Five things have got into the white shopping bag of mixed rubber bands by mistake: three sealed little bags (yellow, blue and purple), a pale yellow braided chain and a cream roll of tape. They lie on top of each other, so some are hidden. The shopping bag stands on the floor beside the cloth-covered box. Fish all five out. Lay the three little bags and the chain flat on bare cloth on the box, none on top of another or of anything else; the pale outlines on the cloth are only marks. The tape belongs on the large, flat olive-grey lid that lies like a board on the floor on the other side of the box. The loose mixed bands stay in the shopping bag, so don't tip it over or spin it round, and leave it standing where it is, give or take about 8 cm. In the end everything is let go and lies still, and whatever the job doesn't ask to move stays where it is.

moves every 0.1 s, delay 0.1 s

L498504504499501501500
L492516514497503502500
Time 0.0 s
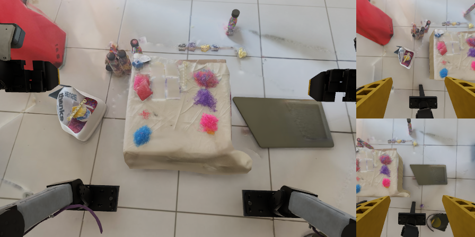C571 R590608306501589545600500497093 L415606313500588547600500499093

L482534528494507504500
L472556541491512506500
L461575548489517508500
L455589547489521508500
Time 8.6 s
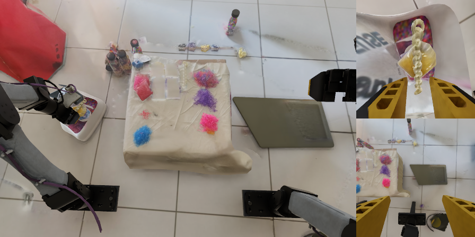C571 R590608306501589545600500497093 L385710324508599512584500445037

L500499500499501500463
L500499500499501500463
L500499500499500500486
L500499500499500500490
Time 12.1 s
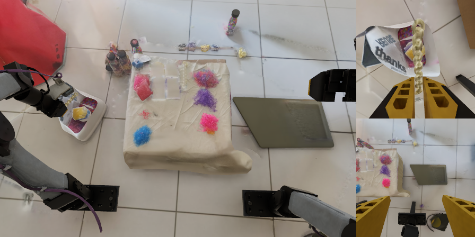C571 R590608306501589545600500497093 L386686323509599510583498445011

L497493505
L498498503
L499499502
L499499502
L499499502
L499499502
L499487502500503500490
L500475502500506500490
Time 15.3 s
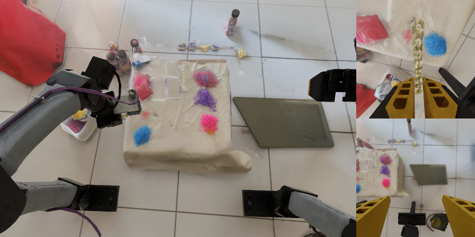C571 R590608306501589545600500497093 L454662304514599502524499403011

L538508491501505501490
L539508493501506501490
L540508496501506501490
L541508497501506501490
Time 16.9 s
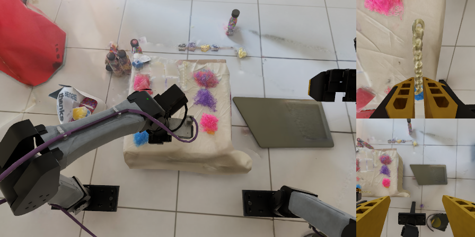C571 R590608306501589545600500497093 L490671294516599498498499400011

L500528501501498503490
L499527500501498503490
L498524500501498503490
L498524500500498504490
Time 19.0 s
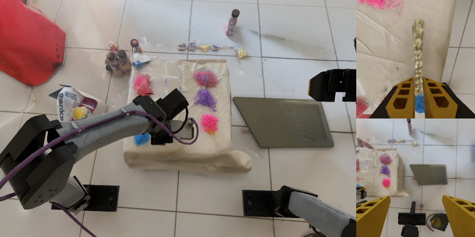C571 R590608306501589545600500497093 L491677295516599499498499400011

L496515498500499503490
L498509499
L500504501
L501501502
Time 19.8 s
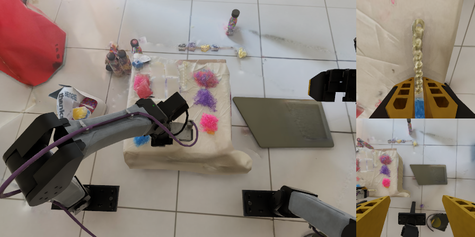C571 R590608306501589545600500497093 L490680294514599499499499400011

L500501500500499501524
L500501500500499500518
hold
hold
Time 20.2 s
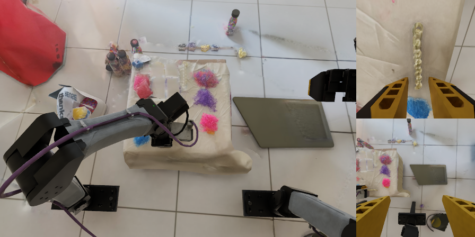C571 R590608306501589545600500497093 L490680294513599499500500400033

hold
L499490499
L498479499
L496461501
L494443503
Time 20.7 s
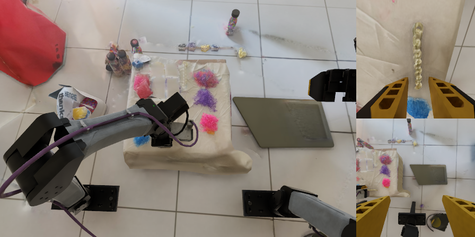C571 R590608306501589545600500497093 L489680294512599498500498400033

L484442510
L470452512502500499500
L456471512
L452482510499501503500
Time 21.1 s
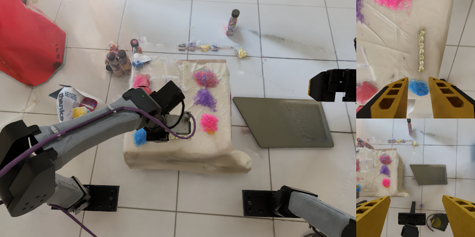C571 R590608306501589545600500497093 L482666299514599501504501400033

L452488508499502503506
L453490506499503503506
L453490507500504502505
L454490508501504502500
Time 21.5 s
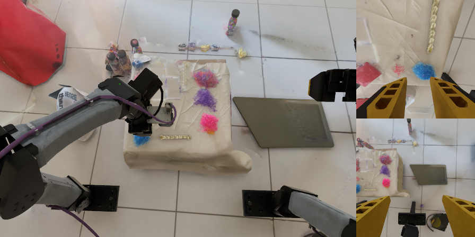C571 R590608306501589545600500497093 L469666304511599501506500400040

L454490508501504502500
L455490507501504502500
L455490507501504502500
L455490506501504502500
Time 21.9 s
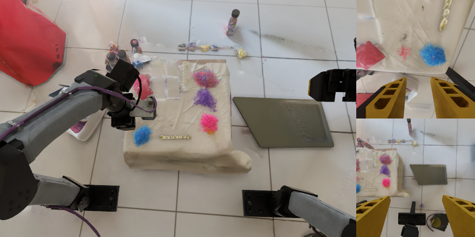C571 R590608306501589545600500497093 L457666308510599502508501400040

L455491506501504502506
L455491506500504502506
L455491505500505502505
L456491505500505502500
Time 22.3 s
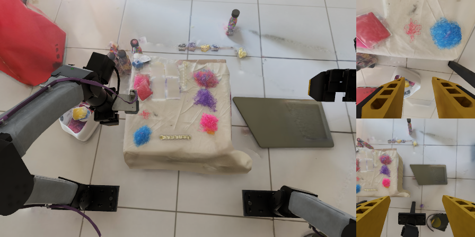C571 R590608306501589545600500497093 L443666312509600503510502400047

L457491507500505502500
L458491509500505502500
L458491511500504502500
L458492512500504502500
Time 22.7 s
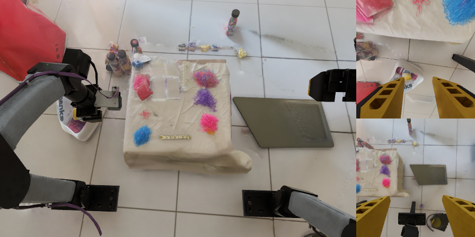C571 R590608306501589545600500497093 L429665316507600504510503401048

L458493511499504502506
L458493510499504502506
L458493510499504502506
L458493510498504502500
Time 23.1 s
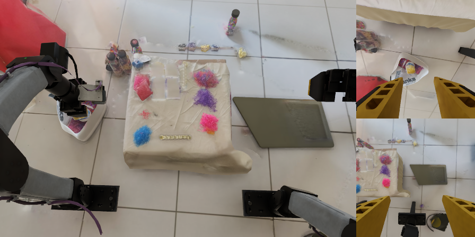C571 R590608306501589545600500497093 L414665321505600505512505401055

L458495510498504502500
L459498509498504502500
L460504507498504501500
L461508508498503501500
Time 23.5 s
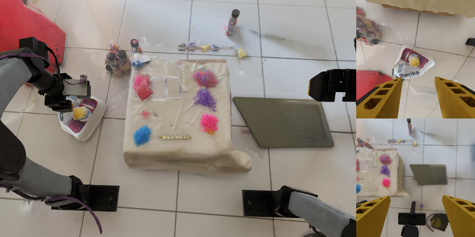C571 R590608306501589545600500497093 L403666325503600505512505401056

L465516508499503501506
L469520510501503502506
L478514509502503502500
L484514508502503502500
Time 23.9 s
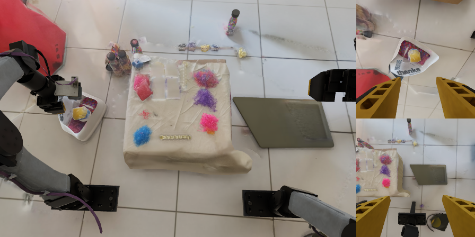C571 R590608306501589545600500497093 L394673327503600503513502401061

L487515506502502502500
L489518504
L490519501
L492517498
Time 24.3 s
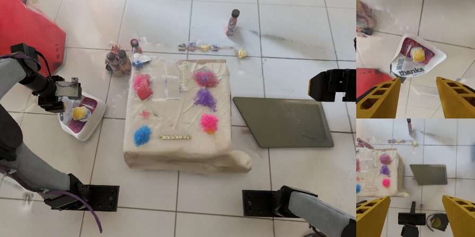C571 R590608306501589545600500497093 L392678329502600505512505401061

L493514498
L494511497
L495511497500501501500
L496511496
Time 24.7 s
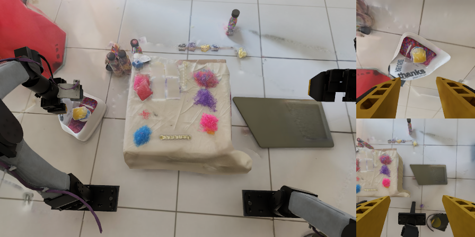C571 R590608306501589545600500497093 L391682329501600506512506401061

L496512496
L495509498
L496506497
L496503497
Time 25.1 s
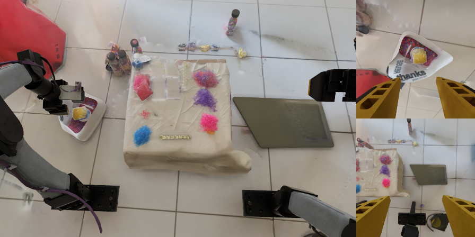C571 R590608306501589545600500497093 L391684329501600506512506401061

L496502496
L497502495
L497502495
L497502495
L497502495
L497502495
L497502495
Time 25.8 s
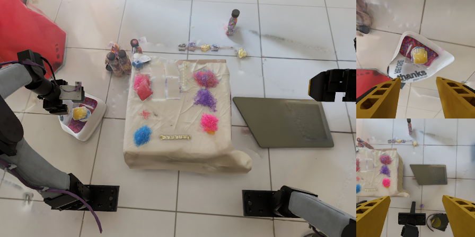C571 R590608306501589545600500497093 L391684330500600507512507401061

L498502495
L499501496
L501500497
L501500498
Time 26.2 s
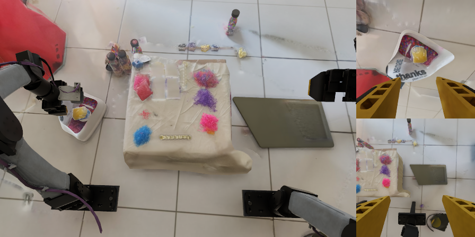C571 R590608306501589545600500497093 L390685329500600506511506401061

L502501497
L501500497
L501500497
L501500498
L501500498
L501500498
L501500498
L501500498
L501500498
L501500498
L501500498
L501500498
L501511498498499499512
L501522498497498497512
L501533499497497496506
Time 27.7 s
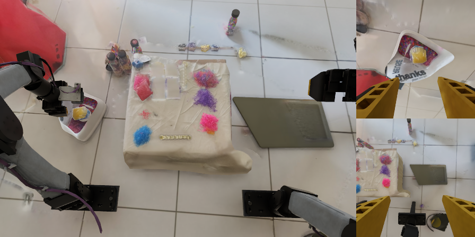C571 R590608306501589545600500497093 L390687328501600503511503401073

L500538502499496496500
L499538507502496497500
L500535509504497498500
L501524510505498498500
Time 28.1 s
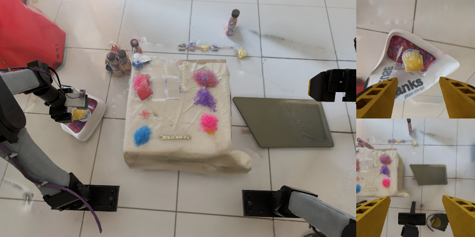C571 R590608306501589545600500497093 L390700326504600497512497401073

L501520511505498499500
L501517512506498499500
L501518510505498499500
L502514508504498498500
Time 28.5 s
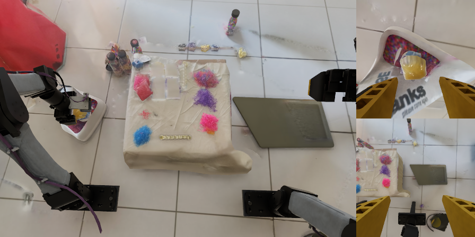C571 R590608306501589545600500497093 L390708327503600498512498401073

L502512508504498498500
L502510508504498498500
L502510508504498498500
L503509507504498498500
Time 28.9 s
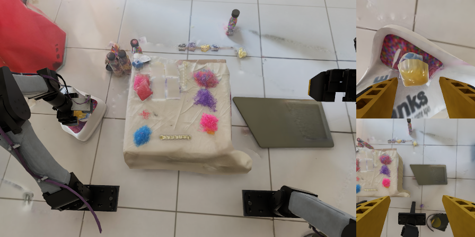C571 R590608306501589545600500497093 L390711327503600499512498401073

L503508507504498498500
L503508507504498498500
L503507506503498498500
L503506506503498498500
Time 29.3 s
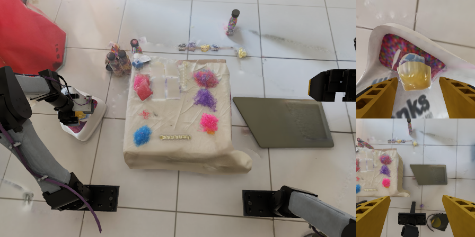C571 R590608306501589545600500497093 L389713327503600499512499401073

L503504506503498498500
L503502506503498498500
L503501506503498498500
L503501506503498498500
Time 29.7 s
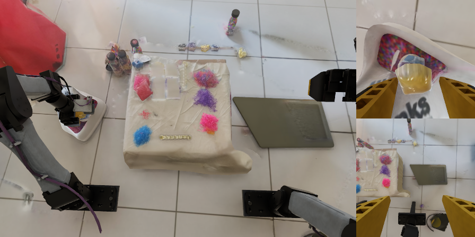C571 R590608306501589545600500497093 L389714327503600499512499401073

L503501506503498498500
L503501506503498498500
L503501506503498498500
L503501506503498498500
L503501505503498498500
L503500503502498498500
L502500502
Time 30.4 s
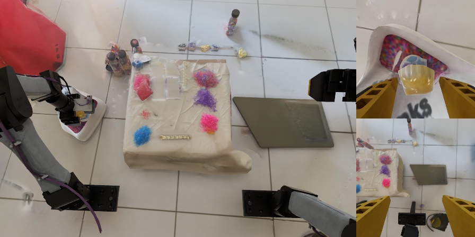C571 R590608306501589545600500497093 L390714329504600502514501401073

hold
hold
hold
L501500500500500500460
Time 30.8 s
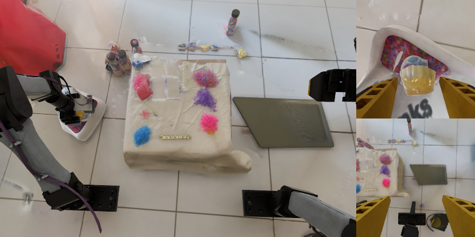C571 R590608306501589545600500497093 L390714329505600502514501401073

L501500500500500500460
L501500500500500500460
L501500500500500500460
L501500500500500500460
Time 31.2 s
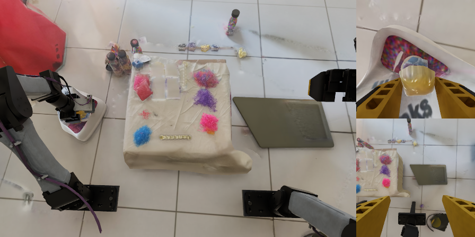C571 R590608306501589545600500497093 L390714329505600502514501401053

L501500500500500500460
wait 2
L501490499
L501481499
L501464499
L500448499
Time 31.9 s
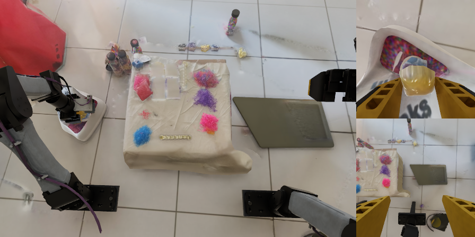C571 R590608306501589545600500497093 L390713328505600501515500401053

L500429500
L500419501
L500428499
L500439499
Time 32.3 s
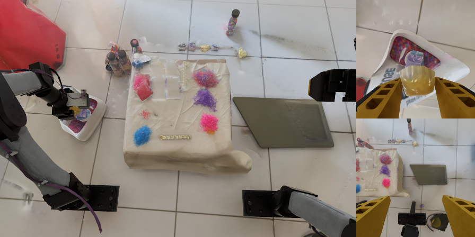C571 R590608306501589545600500497093 L390695329505600503515502401053

L501459497
L501473496
L500479498
L499480502
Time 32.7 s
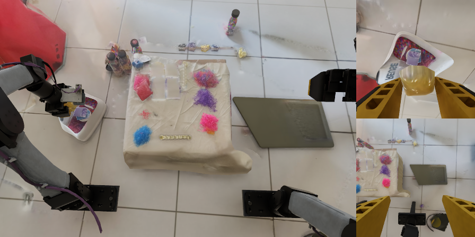C571 R590608306501589545600500497093 L391690327506600500515499401053

L498480504
L498480504
L498480505503500501490
L498480505503500501490
L498480505503500501490
L497480505503500501490
L497480505503500501490
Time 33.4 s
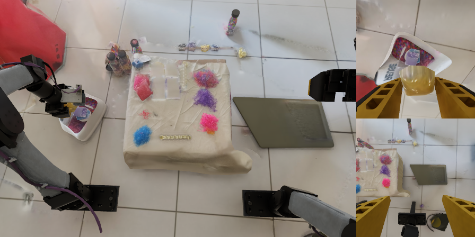C571 R590608306501589545600500497093 L391690327506600499515498401053

L497481505503500501490
L497483505503500501490
L497484504503500501490
L497484505503500502490
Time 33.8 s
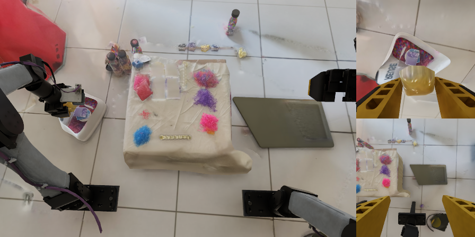C571 R590608306501589545600500497093 L391689327506600499515498401053

L497484505503500502490
L497484505503500502490
L497485505503500502490
L497485505503500502490
L497487504
L497489504
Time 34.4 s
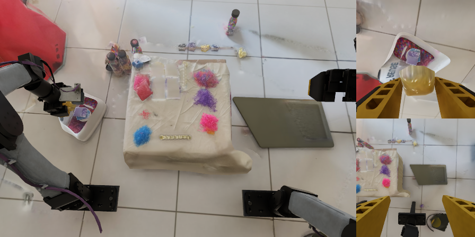C571 R590608306501589545600500497093 L391687327506600501515500401053

L498491503
L498491503
L498491503
L498491503
L498478503
L499466503501501501490
L509450501501502501490
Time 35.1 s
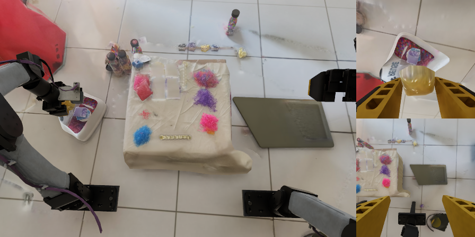C571 R590608306501589545600500497093 L390683328505600502515501401053

L521441496500503501490
L533452490498503500490
L543465489496503500490
L534484489495502499490
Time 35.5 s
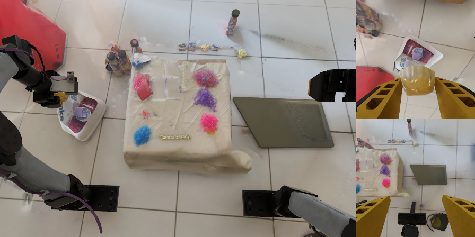C571 R590608306501589545600500497093 L398665329504600506512505401053

L533495489495500500490
L534498490496500501490
L541499489497500501490
L546502487497501501490
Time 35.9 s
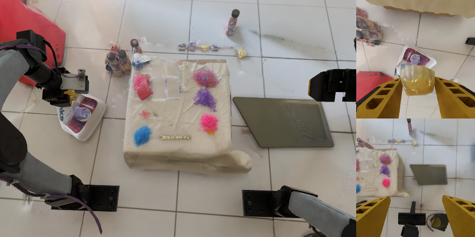C571 R590608306501589545600500497093 L409663328505600504509504400053

L544505486497500502490
L542507487497499502490
L541507489497499502490
L540506491498499503490
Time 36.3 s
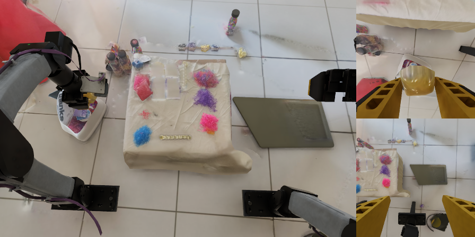C571 R590608306501589545600500497093 L425662325506600502506502400053

L539506491499498503490
L539506490499498503490
L539505491499498503490
L539505493500499503490
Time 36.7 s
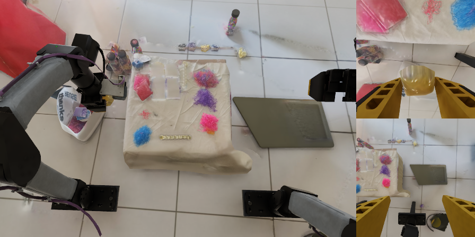C571 R590608306501589545600500497093 L440663323505600501505500400053

L539505493500499503490
L539505495500499503490
L540506497500498503490
L540506499500498503490
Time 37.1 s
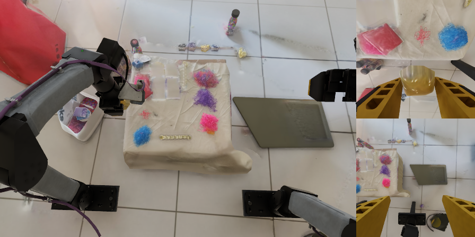C571 R590608306501589545600500497093 L454662319505600501503501400053

L541509499499499504490
L540512497498499504490
L540513496498499505490
L540512496498499505490
